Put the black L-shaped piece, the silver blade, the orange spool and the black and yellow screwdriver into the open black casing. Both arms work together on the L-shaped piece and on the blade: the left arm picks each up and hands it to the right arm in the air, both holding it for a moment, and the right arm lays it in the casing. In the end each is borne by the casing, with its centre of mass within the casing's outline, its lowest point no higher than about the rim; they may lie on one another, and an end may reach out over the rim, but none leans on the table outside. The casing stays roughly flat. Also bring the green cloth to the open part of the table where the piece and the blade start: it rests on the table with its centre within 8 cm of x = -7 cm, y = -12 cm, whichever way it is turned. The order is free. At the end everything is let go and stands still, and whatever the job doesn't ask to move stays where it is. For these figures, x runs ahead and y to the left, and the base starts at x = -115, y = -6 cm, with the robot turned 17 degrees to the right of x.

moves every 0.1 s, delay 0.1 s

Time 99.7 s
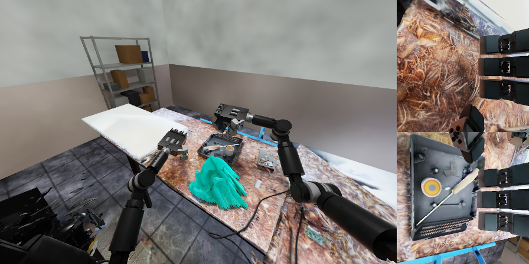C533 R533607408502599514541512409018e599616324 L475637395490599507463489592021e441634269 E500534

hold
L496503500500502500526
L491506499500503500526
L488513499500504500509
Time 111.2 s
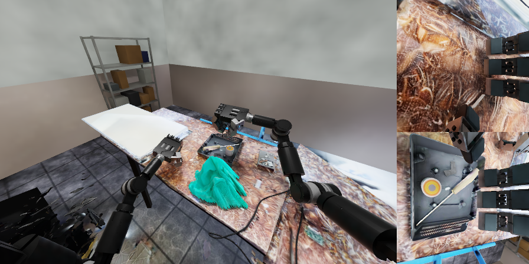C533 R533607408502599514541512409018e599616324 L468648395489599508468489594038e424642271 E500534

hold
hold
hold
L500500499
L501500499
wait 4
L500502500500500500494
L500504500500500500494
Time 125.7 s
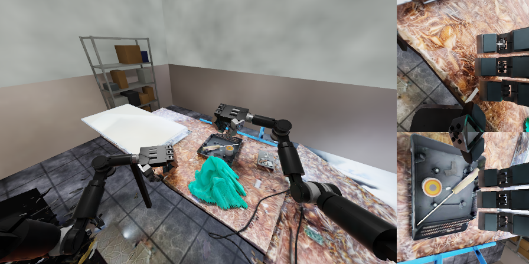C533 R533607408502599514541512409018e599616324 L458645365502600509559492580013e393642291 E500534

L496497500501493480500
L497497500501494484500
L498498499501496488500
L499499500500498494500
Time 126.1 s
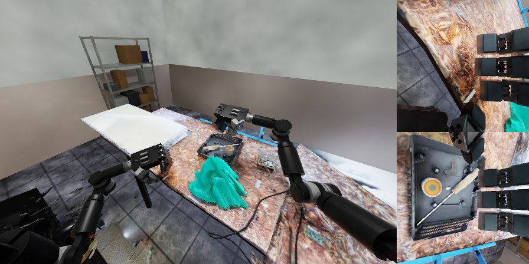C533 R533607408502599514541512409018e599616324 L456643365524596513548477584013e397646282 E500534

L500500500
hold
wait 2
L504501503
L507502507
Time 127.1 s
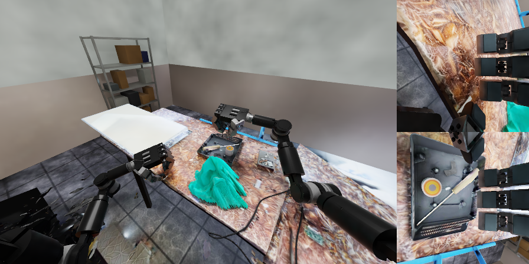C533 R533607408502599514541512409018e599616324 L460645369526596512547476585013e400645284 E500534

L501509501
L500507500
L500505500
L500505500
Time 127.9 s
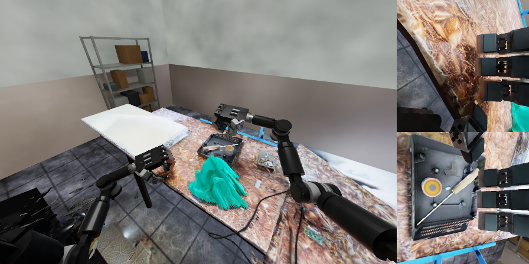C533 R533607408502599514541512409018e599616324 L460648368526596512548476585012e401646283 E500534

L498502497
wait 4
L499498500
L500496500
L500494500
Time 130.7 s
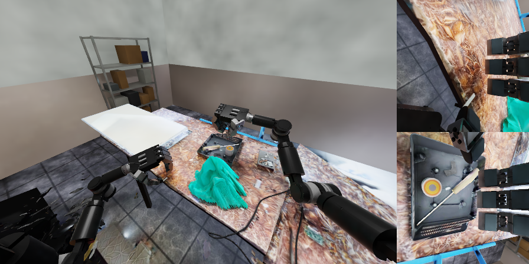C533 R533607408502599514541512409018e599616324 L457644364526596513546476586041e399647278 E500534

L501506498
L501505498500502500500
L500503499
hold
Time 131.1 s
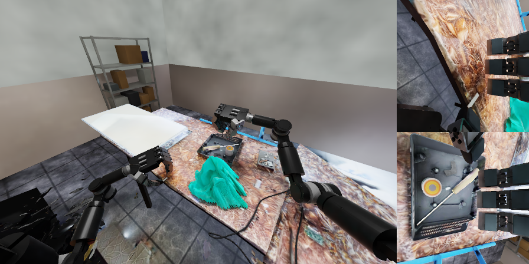C533 R533607408502599514541512409018e599616324 L457646363526596512547477585041e399647278 E500534

hold
hold
L500503500
L500505499
L500506499
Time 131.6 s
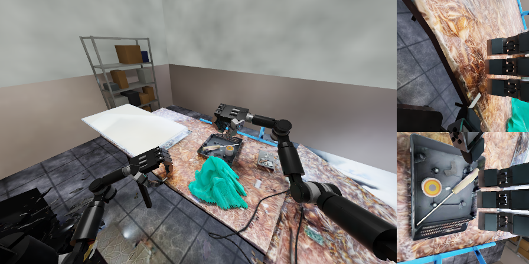C533 R533607408502599514541512409018e599616324 L456647363526596512547476585041e399647278 E500534

L500507500
L501507500
L501506499
L500504499
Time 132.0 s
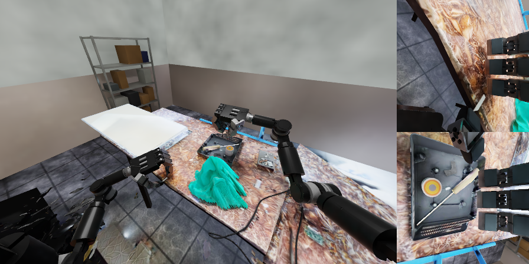C533 R533607408502599514541512409018e599616324 L456649364526596513547476585041e399647278 E500534

hold
hold
hold
L501501499501499500500
L502501498502499501500
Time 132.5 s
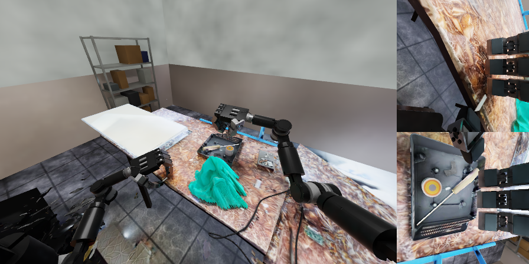C533 R533607408502599514541512409018e599616324 L457649364526596514546475585041e399647278 E500534

L502502498
L501503499
hold
hold
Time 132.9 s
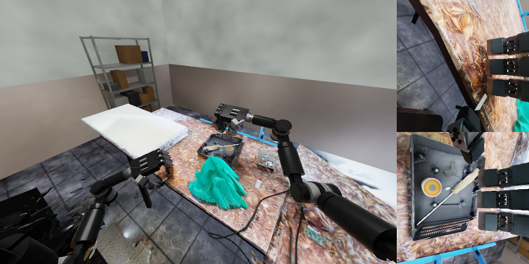C533 R533607408502599514541512409018e599616324 L457650363525596515546474585041e400648277 E500534

hold
hold
L500500500501500500494
L500500500501500500494
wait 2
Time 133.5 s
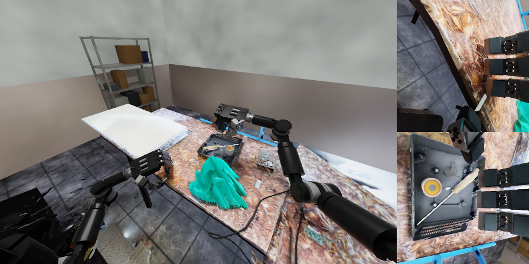C533 R533607408502599514541512409018e599616324 L457650363525595515546474585035e400648276 E500534

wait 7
L500500500500500500494
L500500499500500500494
L500501500
hold
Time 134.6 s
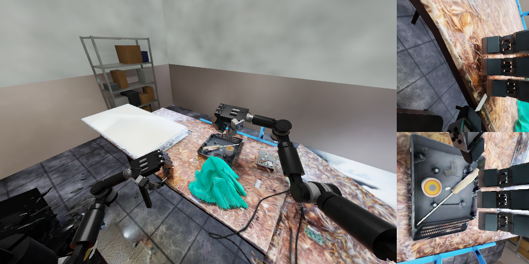C533 R533607408502599514541512409018e599616324 L457650363525595516546474585028e400648276 E500534

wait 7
L500497500
L500494500
L500493500
L500493500
L500496500
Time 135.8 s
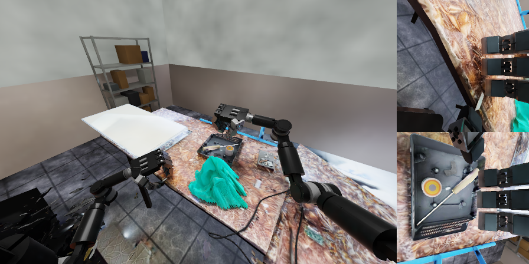C533 R533607408502599514541512409018e599616324 L458648362525596515547474585028e400648276 E500534

hold
hold
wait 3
L500500500500500500512
L500500500500500500512
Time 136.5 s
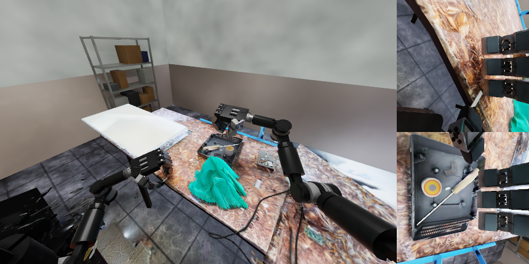C533 R533607408502599514541512409018e599616324 L458648362525596515547474585036e400648276 E500534

hold
hold
hold
hold
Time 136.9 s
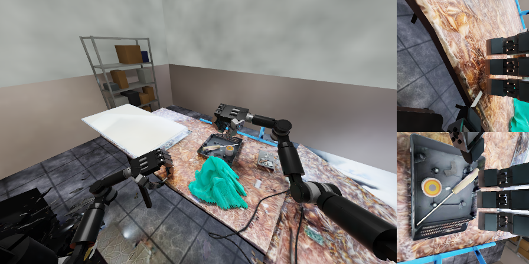C533 R533607408502599514541512409018e599616324 L458648362525596515547474585039e400648277 E500534

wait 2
L499500501499500502500
L499499501498501504500
L499499502498501504500
L499499502497500504500
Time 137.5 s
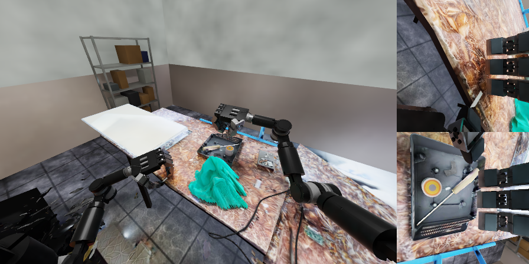C533 R533607408502599514541512409018e599616324 L457648363522597512548478585039e399647277 E500534

L499501501498500503500
L499504500
L500504499
L500504499
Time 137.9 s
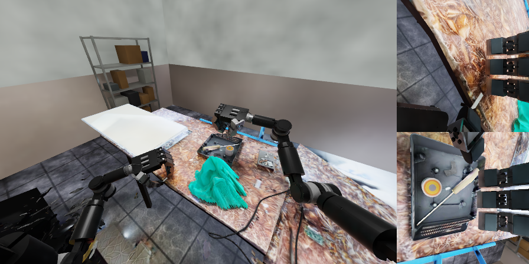C533 R533607408502599514541512409018e599616324 L457648363520597511548480585039e398647278 E500534

L500503500
hold
hold
hold
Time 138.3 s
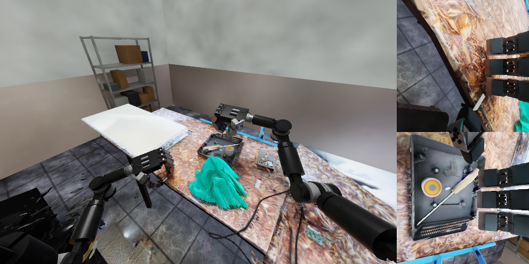C533 R533607408502599514541512409018e599616324 L457649363520597511548480585039e398647278 E500534

hold
L500501499
L501503499
L501504499
L500503499
L500502499
hold
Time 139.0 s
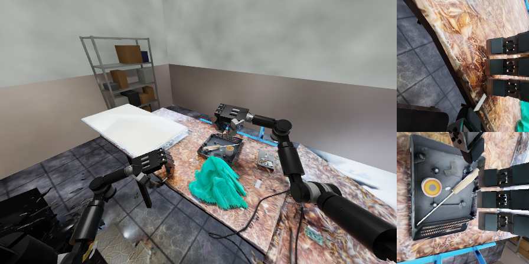C533 R533607408502599514541512409018e599616324 L457649363520597512548480585039e398647278 E500534

hold
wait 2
L500501499500500500489
L500501499500500500489
hold
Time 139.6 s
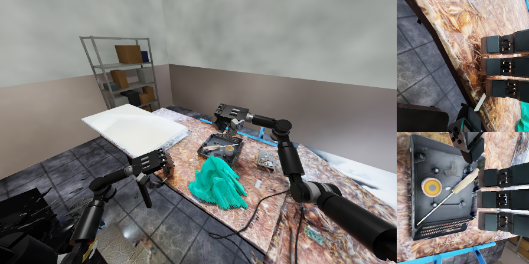C533 R533607408502599514541512409018e599616324 L457650363520597511548480585028e398647278 E500534

hold
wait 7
L499500499
L498501498501500499500
L498501497
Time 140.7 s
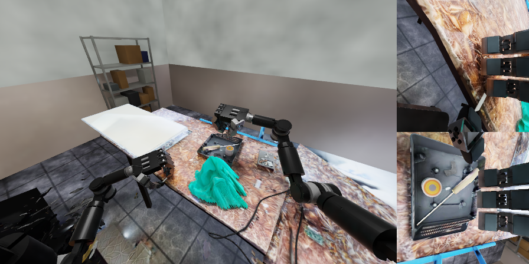C533 R533607408502599514541512409018e599616324 L457650362520597512549479585028e398647277 E500534

L498501497501500499500
L499501498
hold
hold
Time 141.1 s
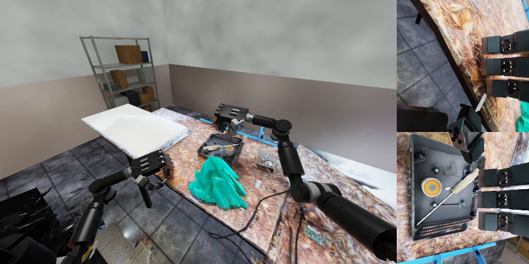C533 R533607408502599514541512409018e599616324 L457650361521597513549478585028e398648276 E500534

hold
L498500499
L498500498
L498501497
L497501497
L498500498
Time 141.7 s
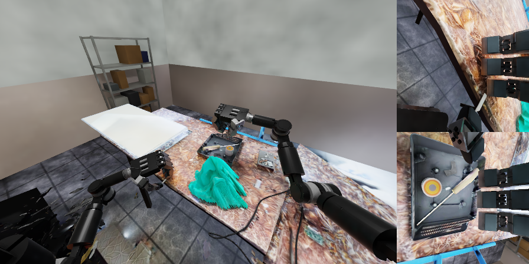C533 R533607408502599514541512409018e599616324 L456650360521597513549478585028e398648276 E500534

hold
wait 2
L499501499
L499501498
L499500497
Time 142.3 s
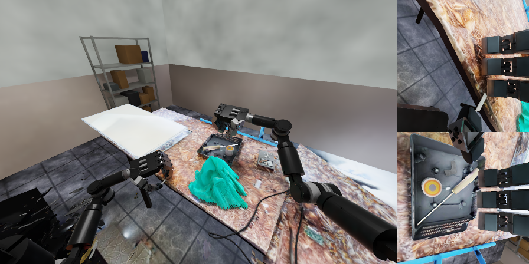C533 R533607408502599514541512409018e599616324 L456650360521597513549478585028e398648275 E500534

L498500497
L499500498
L500501499
L499501500
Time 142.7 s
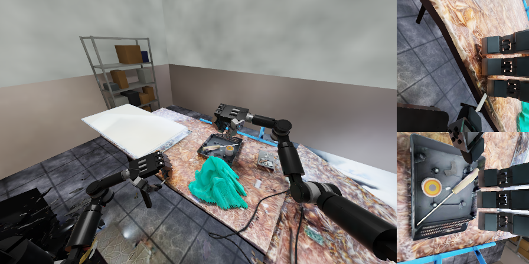C533 R533607408502599514541512409018e599616324 L456650359521597513549478585028e397648274 E500534

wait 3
L500500500501500499500
L500501500503500499500
L500501500503500499500
L500501500503500498500
hold
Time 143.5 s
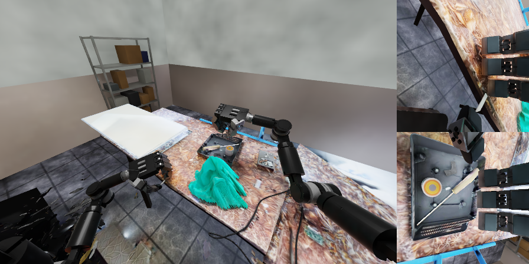C533 R533607408502599514541512409018e599616324 L455650359523596517548474584028e398648274 E500534

hold
hold
hold
L500500501502500499500
L500501501503500498500
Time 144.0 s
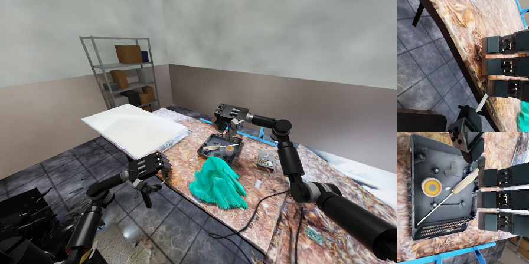C533 R533607408502599514541512409018e599616324 L455650359524595518548472583028e398648273 E500534

L501501501503500498500
L501501501504500498500
hold
hold
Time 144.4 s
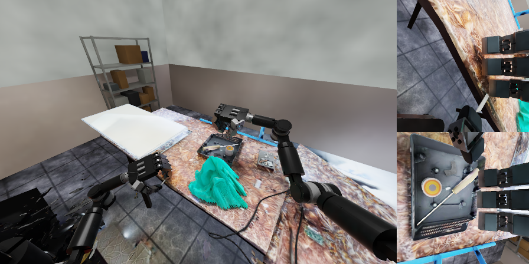C533 R533607408502599514541512409018e599616324 L456651359526594522548468582028e399648273 E500534

hold
hold
L500500500501500499500
L500501500502500499500
L500501500502500498500
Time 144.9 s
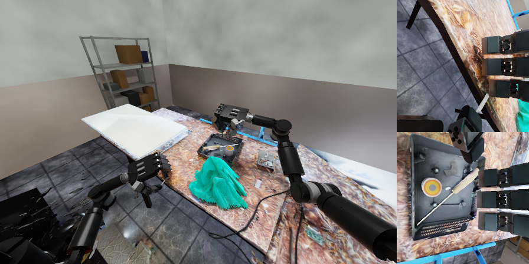C533 R533607408502599514541512409018e599616324 L456651359527594523547466581028e399648273 E500534

L500501500502500498500
hold
hold
hold
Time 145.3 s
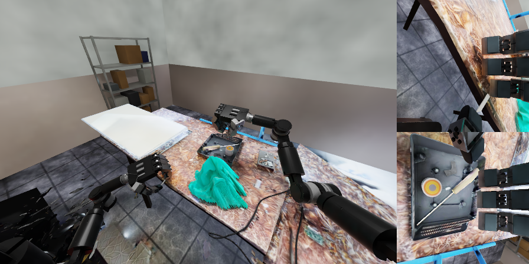C533 R533607408502599514541512409018e599616324 L456651359528593525547464581028e399648273 E500534

hold
L499501500502500499500
L499502500
hold
hold
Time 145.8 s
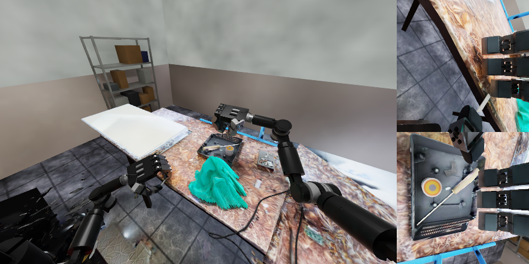C533 R533607408502599514541512409018e599616324 L456651359529592526547462580028e399648273 E500534

hold
hold
L500501501502500499500
L500502501503500499500
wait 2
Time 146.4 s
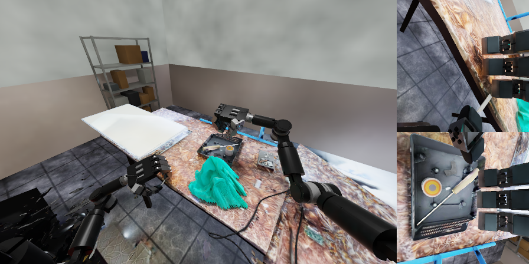C533 R533607408502599514541512409018e599616324 L456652359530591528547460579028e400648273 E500534

hold
hold
L500500500
L500499500
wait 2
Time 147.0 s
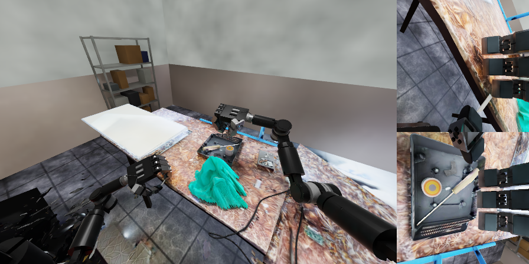C533 R533607408502599514541512409018e599616324 L456652359529591528547460579028e400648273 E500534

hold
hold
L500499500
L500498500
L500498500
L500498500
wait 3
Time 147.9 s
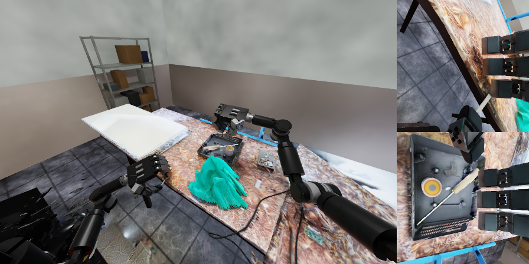C533 R533607408502599514541512409018e599616324 L456651359529591528546460579028e400648273 E500534

hold
L500501500498500500500
L500502501497500501500
L500503502497500502500
L500503501497500502500
L500503501
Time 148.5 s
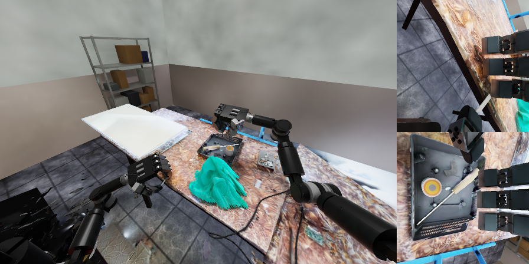C533 R533607408502599514541512409018e599616324 L456651360529593524547464581028e400648273 E500534

hold
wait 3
L500501500499499501500
L500501500498499502500
L499502501497500502500
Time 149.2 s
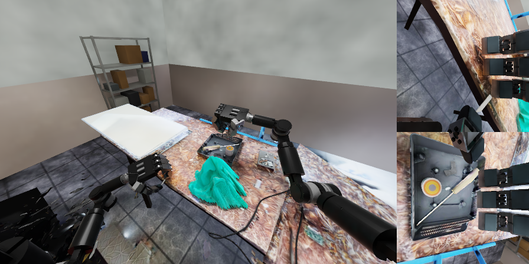C533 R533607408502599514541512409018e599616324 L456651360527593523547466582028e399648273 E500534

L499502501497500502500
hold
hold
hold
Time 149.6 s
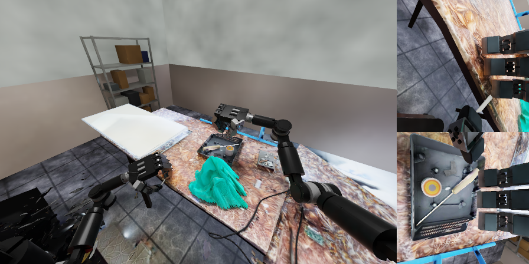C533 R533607408502599514541512409018e599616324 L456651360526594521547469583028e399648274 E500534

hold
L500502501498500501500
L501502501497500502500
L501502501497500502500
L500502501497500502500
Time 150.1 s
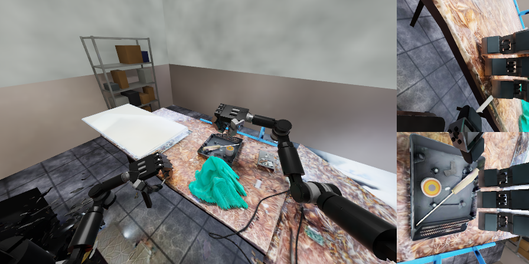C533 R533607408502599514541512410018e599616324 L456652360524595518548472583028e399648274 E500534

L500502501
hold
hold
hold
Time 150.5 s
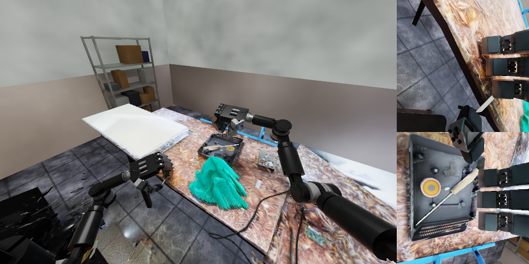C533 R533607408502599514541512409018e599616324 L456652361524596516548474584027e398648275 E500534

hold
L499502500499500501500
L499503501497500502500
L500502501
L500502501
hold
